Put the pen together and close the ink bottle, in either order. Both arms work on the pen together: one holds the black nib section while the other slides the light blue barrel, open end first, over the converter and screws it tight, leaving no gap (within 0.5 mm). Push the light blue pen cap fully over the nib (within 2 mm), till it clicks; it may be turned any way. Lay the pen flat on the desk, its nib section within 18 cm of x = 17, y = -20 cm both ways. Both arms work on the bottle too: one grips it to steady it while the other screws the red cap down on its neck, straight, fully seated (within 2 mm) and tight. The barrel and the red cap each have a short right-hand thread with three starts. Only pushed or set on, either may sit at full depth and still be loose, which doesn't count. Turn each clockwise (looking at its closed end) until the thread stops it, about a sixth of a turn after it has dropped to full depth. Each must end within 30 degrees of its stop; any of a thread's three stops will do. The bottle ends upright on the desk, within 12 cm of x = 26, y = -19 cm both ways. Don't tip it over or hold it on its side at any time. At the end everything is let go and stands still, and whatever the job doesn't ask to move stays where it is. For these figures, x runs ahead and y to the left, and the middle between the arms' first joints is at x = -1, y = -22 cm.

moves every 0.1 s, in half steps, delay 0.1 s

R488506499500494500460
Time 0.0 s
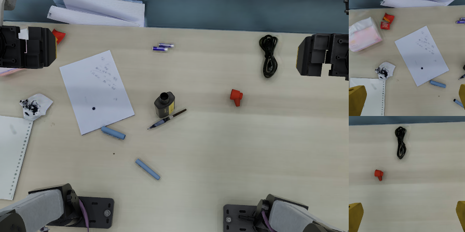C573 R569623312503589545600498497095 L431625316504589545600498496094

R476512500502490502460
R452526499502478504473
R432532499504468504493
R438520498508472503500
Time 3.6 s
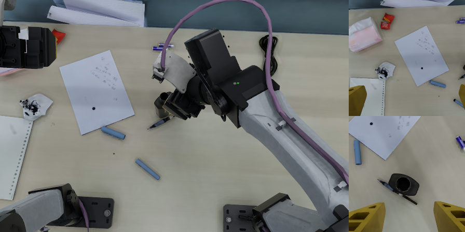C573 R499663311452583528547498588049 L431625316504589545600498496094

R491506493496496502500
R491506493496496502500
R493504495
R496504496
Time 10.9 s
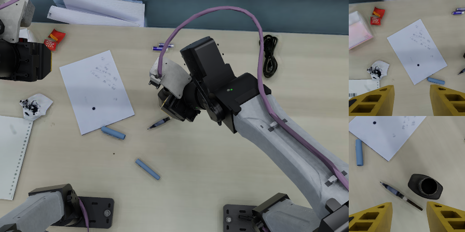C573 R496668308449582527546499589034 L435633313509590543599495489035

R499528448513520509500 L557538502521532490500
R502540440513520507500 L558548496519534490500
R500540440513520509500 L562548496519536490500
R499536450517524512500 L562546498521536490500
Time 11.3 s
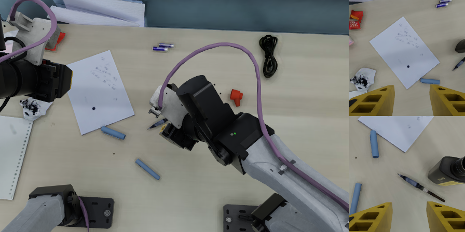C573 R496673295448579532549497587034 L442642310519587545596493474035

R499536454517524512500 L562544500521534490500
R497536452516524515500 L560544498521534490500
R495532452514524517500 L558542500521534490500
R493534450514524519500 L560544498521534490500
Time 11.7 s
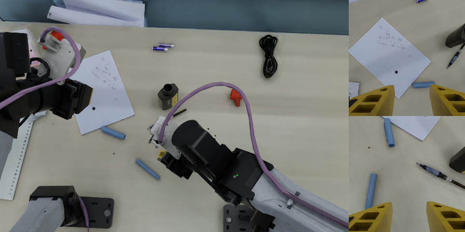C573 R495680283446576537552495585034 L450653308529584546591491459035

R497522474512522517500 L546524501519526492500
R497520474508522517500 L548526501519526490500
R495520468506520520500 L550530501521528490500
R491526451506514520500 L558546494519532488500
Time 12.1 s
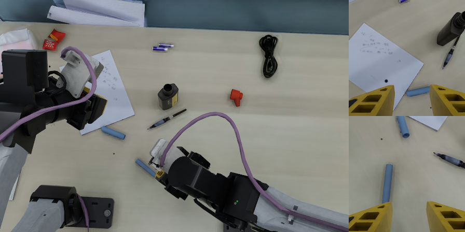C573 R494685274444572541555496584034 L457661307537581547585492447035

R496524464506516516500 L561552490517536488500
R498514484505520514500 L564548494521536488500
R500508498505520512500 L562540498523534488500
R505506506505518510500 L564542498523534488500
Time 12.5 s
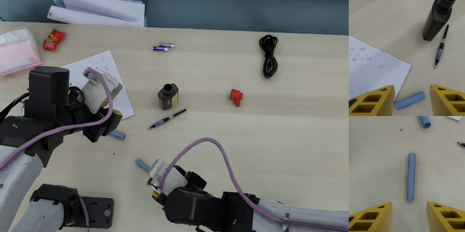C573 R492689265440569541555498584034 L465672303546578542575491434035

R509506511505514508500 L562540500525534487500
R511504513507512505500 L562540498523534488500
R511506511506510503500 L545520504519524488500
R509504509506508501500 L541510506519522488500
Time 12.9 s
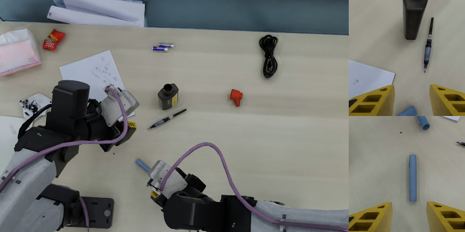C573 R491689265440567543558500582034 L472683300554575539564494423035

R509506509504508502500 L539508508517520488500
R509506507504506500500 L538518498513522491500
R507504505 L534518495511520491500
R502502504 L530510497511516491500
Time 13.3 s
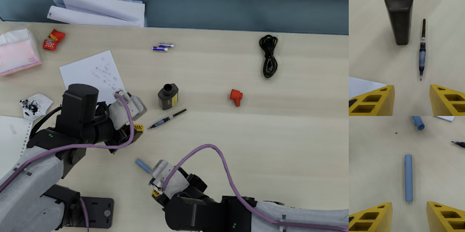C573 R492690265441566546560499580034 L476687301559572537557496418035

L528504499511514491500
L526504499509514491500
L524504498509512491500
L521506494507512493500
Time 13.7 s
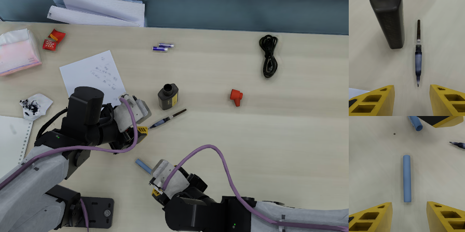C573 R492689266441566547561498579034 L479689301562570537553498415035

L523506492507512493500
L520502494505510493500
L514498497503508494500
L510496497503506494500
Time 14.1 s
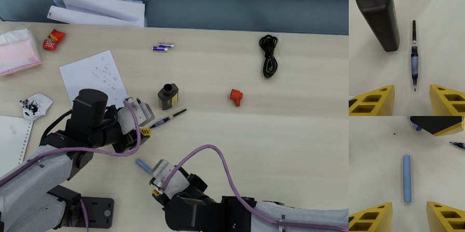C573 R492689266441566547561498579034 L481691300563568536550499414035

L510496495501506494500
L509496493501506494500
L507498493500506496500
L505500493500506496500
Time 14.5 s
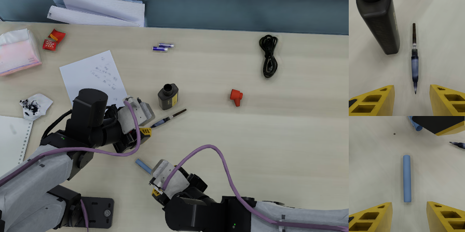C573 R492689266441566547561498579034 L481690301564567536550500413035

L504500496
L502500496
hold
hold
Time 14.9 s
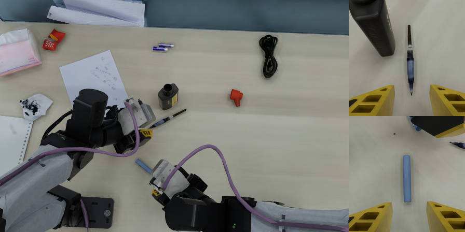C573 R492689266441566547561498579034 L482690300566566534547499412035

hold
hold
R496504502
R490506505
R479514514
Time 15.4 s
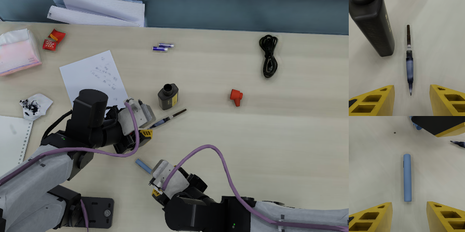C573 R492690266441566546560498580034 L482690300567566534547499412035

R466514521
R458514522501498508500
R452508519501496512500
R455502512504496516500
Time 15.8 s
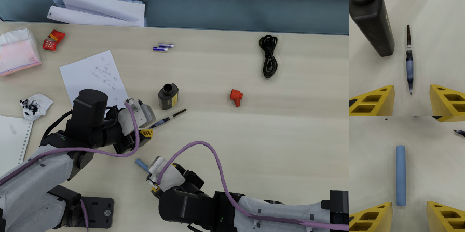C573 R491697269446570546561495579034 L482690300567566534547499412035

R461502508504496518500
R466498505504498516500
R478502504501498512500
R488504503501500508500
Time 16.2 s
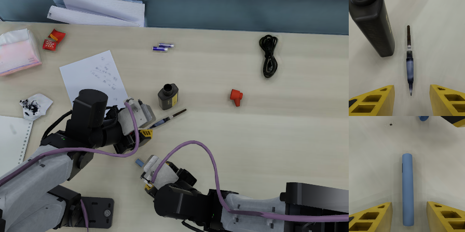C573 R487699270442567546560497580034 L482690300567566534547499412035

R496506502
R500504502
R502504500
R504506500
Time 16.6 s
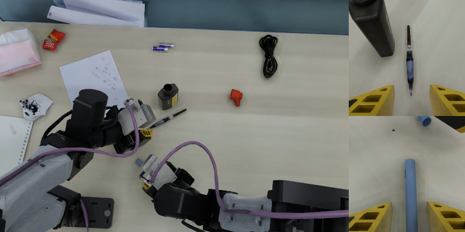C573 R485699270440565546560499580034 L482690300567566534547499412035

R502506500
R502506500500500498466
R504506500500500496466
R504506500500500496487
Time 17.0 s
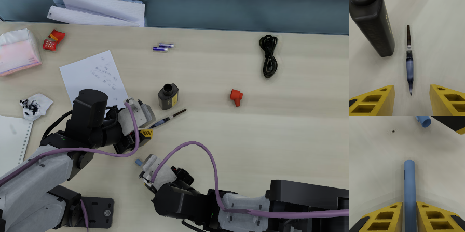C573 R485699270439564547560499580012 L482690300567566534547499412035

R504506500500500496491
R504506500500500496491
R504504500500500496491
R504502500
R504498500
R506482499 L504502504
R508466499 L507504505
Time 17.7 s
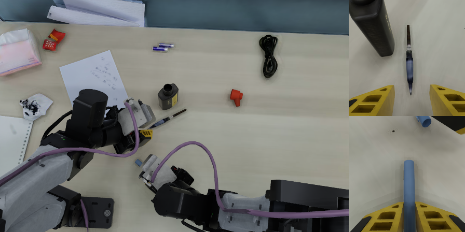C573 R485699270440565546560499580010 L482690300567566534547499412035

R526448501504496498491 L519508512
R534430503508492499491 L530512521502496500500
R555434503512486501491 L539512526
R574456499516482494491 L540506534506494497500
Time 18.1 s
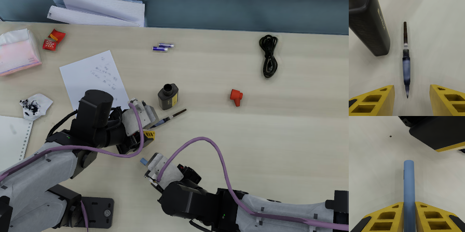C573 R490691270439564547559498581010 L484693299566568532546497411035

R584484494515480486491 L534500541508492497500
R587492483512472483491 L530498541510494495500
R584488476511466485491 L528498539512494495500
R573492471507464487491 L523496534512496495500
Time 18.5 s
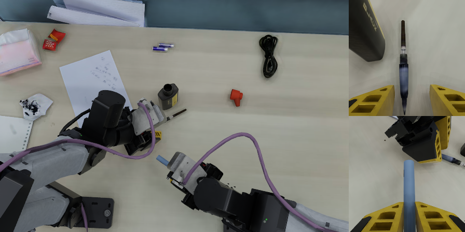C573 R502683271434559547553492584010 L487697301565569532547496412035

R567496487510468483491 L521498528510496495500
R565496504514472479491 L517498526510496495500
R556468523523472488491 L514504523508496495500
R523450510526468499491 L512502517506498495500
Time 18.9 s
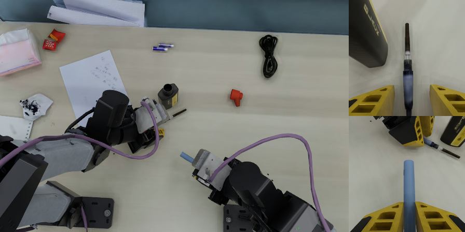C573 R516684275439563548551485585010 L489699303565568534548498412035

R504440516530458503491 L512500515506498497500
R494440525532452501491 L509500511
R509434555536462500491 L509504509
R499428552542464502491 L507504507
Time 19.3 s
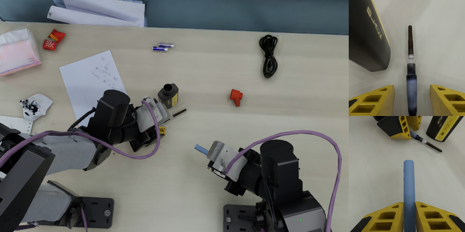C573 R524683280440565546546481587010 L490699304565567535548499412035

R494418561551460503491 L507502505
R501414574554462501491 L504502504
R515418589552468499491 L504504504
R509430571546472499491 L504504504
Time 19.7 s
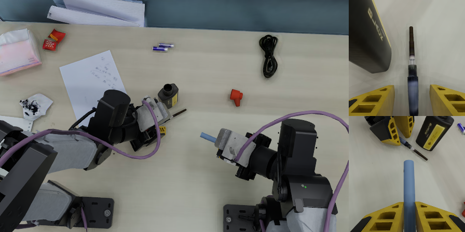C573 R527677288435562545536473589010 L490700304565567536548499412035

R509430569548470497491 L504502502
R513428573548472495491
R523422586548472495491
R517438569540478498491
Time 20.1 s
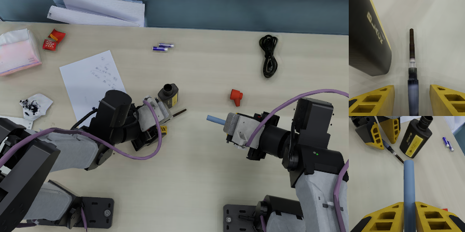C573 R531672298432558545526462589010 L490700305565566536549500413035

R516442565538478496491
R518440564540476494491
R526434582540476494491
R518446561532480497491
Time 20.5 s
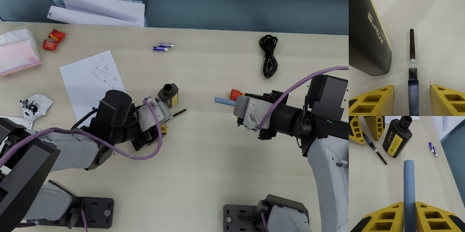C573 R535668309430555546518452586010 L491700305565566536549500413035

R514450557530480495491 L500502500500500500465
R514448559530480495491 L500502500500500500465
R518446564528480495491 L500502498498500500487
R506452558526484495491 L498494498498500500493
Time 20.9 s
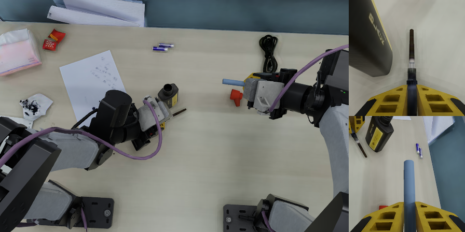C573 R539663319429554546508442581010 L491700305565566537549500413008

R488458545522484496491 L498484498498500500493
R475466527518488500491 L500458498498502500493
R468470521514490501491 L500432502
R477472512512494503491 L507406511502506498493
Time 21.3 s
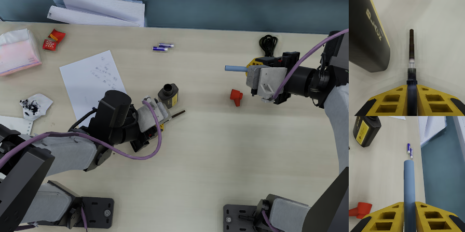C573 R539661325428553545502437578010 L490698304565567536549499413008

R485474512508498503491 L509400513500510496493
R493476509508500503491 L506412503494514499493
R493476507508500503491 L502420498490516499493
R493478507508498503491 L500418496490518499493
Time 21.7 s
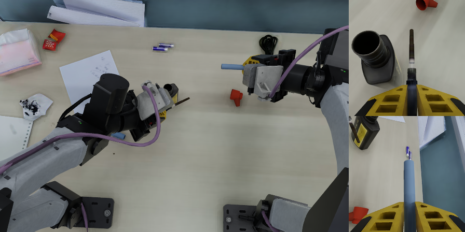C573 R538660326427552545501436577010 L492683308567565535547500412008

R492478505508498503491 L502408500492518499493
R492480503506498503491 L502428496496516496493
R494480503506498503491 L502424498496518496493
R496484502 L502422498494520497493
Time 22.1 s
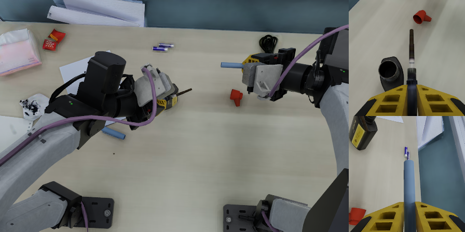C573 R537659326427551545502435576010 L492672309568567529542497409008

R498488502 L505412506497520494493
R500494502 L508420521495528492493
R500494502 L505440526489536495493
R500496502 L504466542488544497493
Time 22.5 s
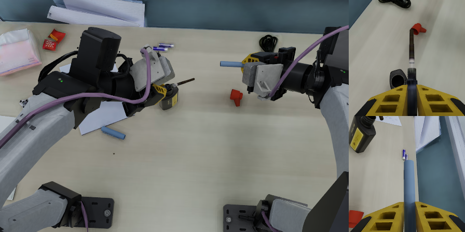C573 R537658326426549546502434575010 L493661314571567523535495407008

R502496502 L504476544490550497493
L504484520493542495493
L505484512493540495493
L507480505493536495493
